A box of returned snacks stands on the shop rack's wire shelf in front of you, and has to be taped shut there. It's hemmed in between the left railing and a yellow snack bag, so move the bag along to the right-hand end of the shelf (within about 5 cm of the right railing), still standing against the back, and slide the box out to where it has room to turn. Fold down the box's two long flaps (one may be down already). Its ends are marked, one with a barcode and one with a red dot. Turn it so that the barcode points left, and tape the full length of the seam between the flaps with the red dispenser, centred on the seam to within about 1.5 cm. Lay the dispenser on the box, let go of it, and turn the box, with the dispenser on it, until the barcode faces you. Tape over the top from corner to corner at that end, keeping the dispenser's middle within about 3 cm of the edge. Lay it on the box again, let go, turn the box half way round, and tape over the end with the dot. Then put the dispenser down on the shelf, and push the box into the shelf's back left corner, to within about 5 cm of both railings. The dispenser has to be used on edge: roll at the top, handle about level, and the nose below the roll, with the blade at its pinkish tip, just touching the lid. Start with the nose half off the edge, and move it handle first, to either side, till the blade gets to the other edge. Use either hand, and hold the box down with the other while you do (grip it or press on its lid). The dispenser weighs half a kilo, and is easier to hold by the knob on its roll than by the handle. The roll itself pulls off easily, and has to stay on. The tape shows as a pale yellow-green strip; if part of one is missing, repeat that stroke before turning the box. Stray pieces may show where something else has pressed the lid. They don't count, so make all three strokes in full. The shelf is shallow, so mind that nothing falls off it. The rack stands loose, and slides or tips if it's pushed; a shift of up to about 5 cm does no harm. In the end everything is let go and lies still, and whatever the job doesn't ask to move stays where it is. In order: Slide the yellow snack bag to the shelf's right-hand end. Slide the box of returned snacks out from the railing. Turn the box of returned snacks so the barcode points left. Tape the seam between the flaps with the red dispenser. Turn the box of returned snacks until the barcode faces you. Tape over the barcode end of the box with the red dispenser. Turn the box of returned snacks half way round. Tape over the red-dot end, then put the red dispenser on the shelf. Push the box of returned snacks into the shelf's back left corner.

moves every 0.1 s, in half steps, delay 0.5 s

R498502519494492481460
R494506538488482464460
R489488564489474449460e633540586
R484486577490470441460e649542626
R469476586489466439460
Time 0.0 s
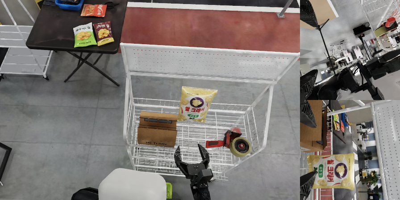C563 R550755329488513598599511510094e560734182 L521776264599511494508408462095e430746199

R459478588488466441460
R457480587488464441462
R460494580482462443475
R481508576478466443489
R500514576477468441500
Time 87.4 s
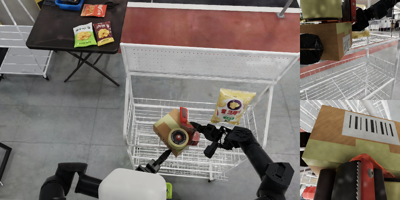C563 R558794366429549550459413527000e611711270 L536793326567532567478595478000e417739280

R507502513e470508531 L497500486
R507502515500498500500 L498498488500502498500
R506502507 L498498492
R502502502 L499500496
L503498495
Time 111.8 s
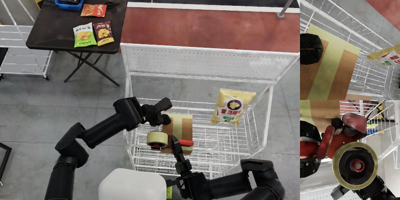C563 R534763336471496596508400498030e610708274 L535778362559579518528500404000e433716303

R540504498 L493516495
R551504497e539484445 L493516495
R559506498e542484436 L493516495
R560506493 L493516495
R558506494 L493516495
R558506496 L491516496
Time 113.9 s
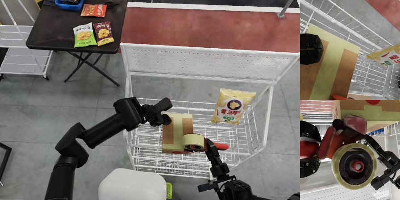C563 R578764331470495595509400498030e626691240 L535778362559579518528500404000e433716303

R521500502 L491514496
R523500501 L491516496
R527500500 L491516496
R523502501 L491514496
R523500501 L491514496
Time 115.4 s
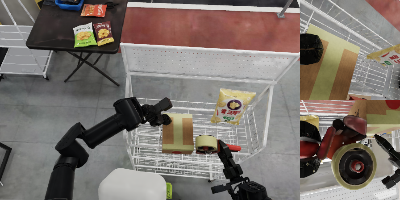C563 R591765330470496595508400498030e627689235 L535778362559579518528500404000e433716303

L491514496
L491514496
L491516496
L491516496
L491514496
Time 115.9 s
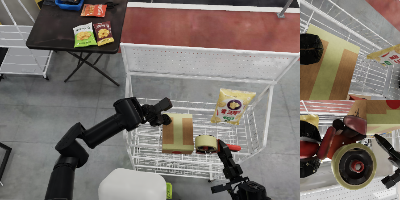C563 R590765330471495595508400498030e627689235 L535778362559579518528500404000e433716303

L491514496
L491516496
L491516496
R500478500496500501490 L495484497500496500500
R500458500494502501490 L498454498502496498500
R508462509478514511490 L505448466508494482500
R507482513461524518490 L507456437516492470500
R516502509453526520490 L501494400511494473500
R522518510449522521490 L504500393508494478500
R536534505447520521490 L503502391506494478500
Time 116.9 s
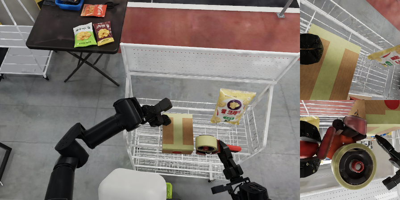C563 R591762330472499596508400501030e627686230 L534775361558579518530500404000e430720300

R540542504448520523490e499482496 L502504393504492481500
R541548501450520527490e503488514 L500514396502486481500
R543552499450518527490 L502516395501480477500
R549552500449518529490 L498552421500476482500e475550372
R550542506451520529490 L498582443501476485500e489538382
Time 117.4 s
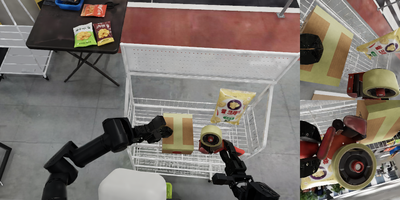C563 R598769330490541590530415543030e625680216 L536771340572562531537504407000e418735284

R544534513453522528490 L496586472501482494500
R540532514453524528490 L495580485500490502500
R530528516454524526490 L495536503502494502500
R526524515456524522490 L498510498
R515528513470516514490 L499496504
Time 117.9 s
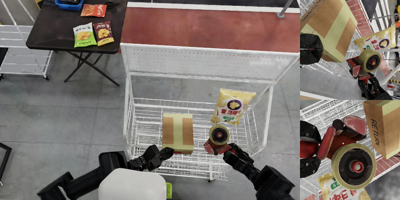C563 R608784327487578562559456568030e626679221 L536779320574548547554500416000e411747260

R511532512487510507490 L499496506
R506534501495504503490 L499496506
R503532495 L499496504
R502516500 L499498504
R500504500 L499498504
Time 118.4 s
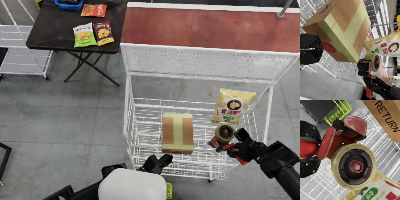C563 R613794329477592531577498563030e627684238 L535789317572549550557500418000e411749251

hold
hold
hold
hold
R500500502498500500531
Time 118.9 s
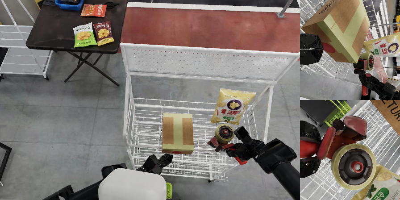C563 R614800329477593529579500562030e627686243 L535789318572548550557500418000e411749251

R500500502498500500531
R500498502500500500527
R501502496500500500513
R501502496500500500505
R499504494
R501504496
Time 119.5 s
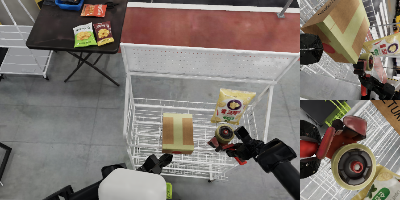C563 R614799329477593529578500562047e626686244 L535789318572548550557500418000e411749251

R501502496
hold
R503472495 L514510509
R503446493 L528520518502500498500
R501426506502494500500 L535520521
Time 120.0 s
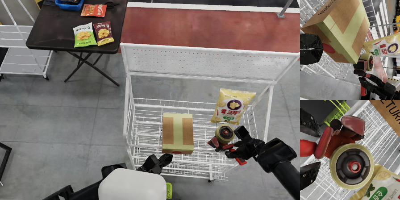C563 R614799329477593529578500562060e627685243 L535789318572548550557500418000e411750251

R494426509504488499500 L531522522
R458440535504470501500 L521508530
R426454557503454503500 L512500536
R402472576501454506500 L505496542
R406486579501462504500 L505496542
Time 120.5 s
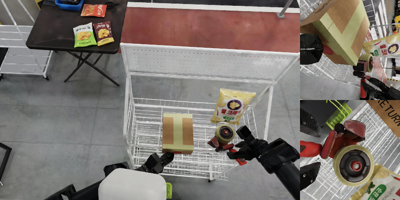C563 R615791327476593527577501563060e627684242 L539792321572547551558500418000e414750253

R402496580502462500500 L505496542
R405498582502462500500 L505496542
R406502579502462500500e457534595 L494490520
R412506578503460497500e448540591 L483482495
R432522553502462500500 L459470470
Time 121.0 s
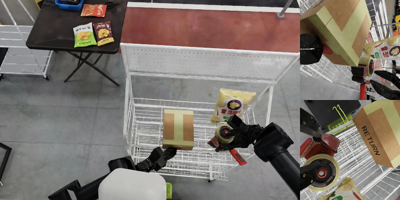C563 R596782340466592518552503586060e624685252 L542794330572547550557500418000e419751257

R458534535500464500500 L441460455
R491552516500482498500 L434456451
R501562504 L436454450
R507540496 L463472471
R504514499 L490490490e490500484
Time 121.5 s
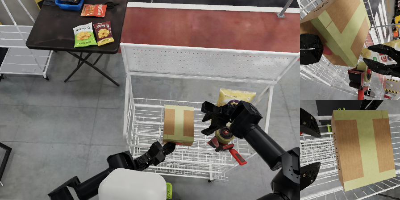C563 R572784358462592506516500599060e615692274 L538790332572547551557500418000e416749258

R501498506 L501498496e504504489
R499498504 L505498495
R498498502 L503496497
L503498497
L503498497
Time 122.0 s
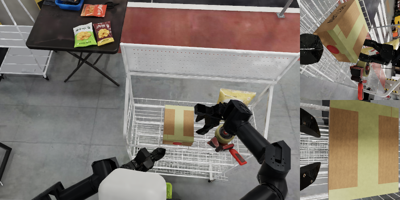C563 R571794359463593503508501600060e609697280 L526783324572547551557500418000e403746253

hold
hold
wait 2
R474500501
R449502501500504500500
R427500501
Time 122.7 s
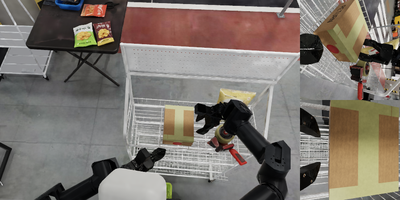C563 R571794360463593503508500600060e608697281 L526783324572547551557500418000e404746252

R427498501
R421496504
R423498504
R451498502
R451498502
R440500505
R443498502e480516512
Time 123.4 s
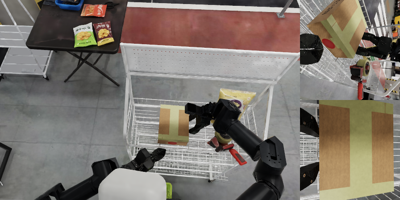C563 R556794361463593504511500599060e605698284 L526783324572547551557500418000e404746252

R449496501e480516510
R449502501
R451502500
R461502498
R469502500
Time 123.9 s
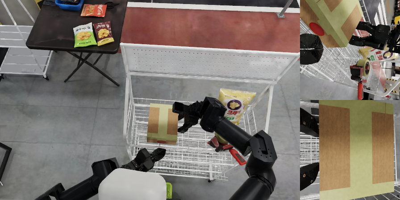C563 R541794362463593504509500600060e600700289 L526783324572547551557500418000e404746252

R463502500
R469502500
R484502499
R485500499
R485502499
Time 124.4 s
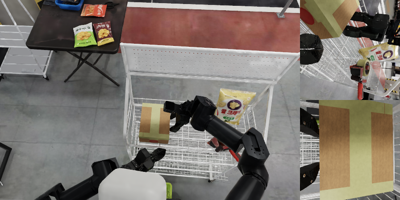C563 R532794363463593504510500599060e595702292 L526783324572547551557500418000e404746252

R481500498
R485500499
R484502499
R484502499
R491500498
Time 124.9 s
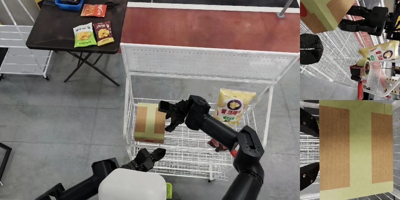C563 R527794364463593504510500600060e592702294 L526783324572547551557500418000e404746252

hold
hold
hold
R523484493500502502534 L480492492502492500540
R545468489500506502534 L459482482502482500540
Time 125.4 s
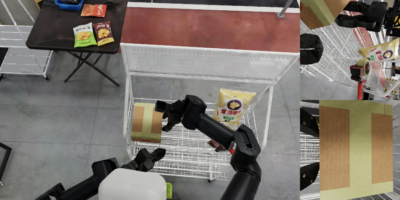C563 R523794364463593504510500600060e591702295 L526783324572547551557500418000e403746251

R565448470503516505527 L450480476500476500540
R565434447505522513512 L450478476498476498540
R563430423503524516500 L450480476498478498540
R554428409503524516500 L450480478500478500540
R551426401505524513500 L470488486500486500534
R551426401504524511500 L491496496500496500522
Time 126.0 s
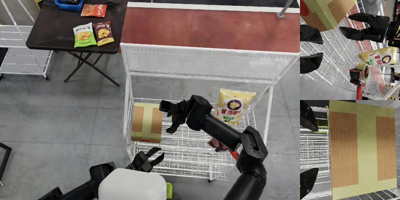C563 R531788361461592507516499599091e599699287 L520780321566546559566501425036e401746245

R548430406504524511500 L497498505500500500511
R549434412504524509500 L497498503
R540448428503520505500
R530458447503516503500
R512476471503508503500
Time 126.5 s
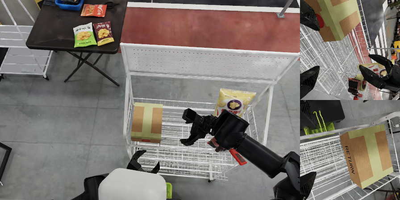C563 R548769340453585521540500592095e620690261 L512776317558547567576500435090e397744236

R503492493
hold
hold
hold
hold
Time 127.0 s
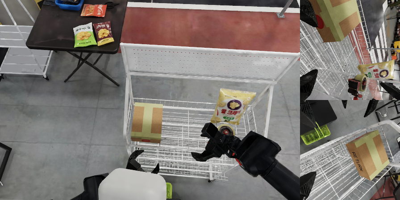C563 R557757324452582532555500583095e627678237 L511776317558547567576500435094e397744236

hold
hold
hold
hold
hold
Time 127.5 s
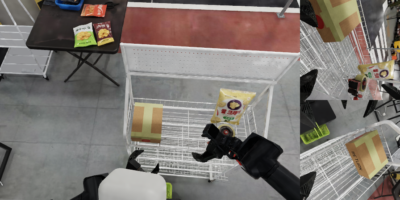C563 R557757324452582532555500583095e627678235 L511776317558547567576500435094e397744236

hold
hold
hold
hold
hold
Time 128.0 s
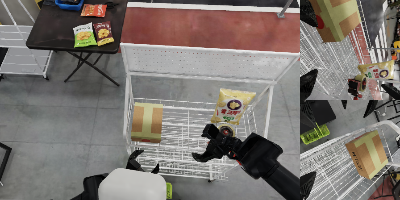C563 R557757324452582532555500583095e627678235 L511776317558547567576500435094e397744236

hold
hold
hold
hold
hold
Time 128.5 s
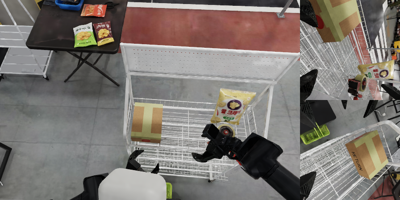C563 R557757324452582532555500583095e627678235 L511776317558547567576500435094e397744236

done
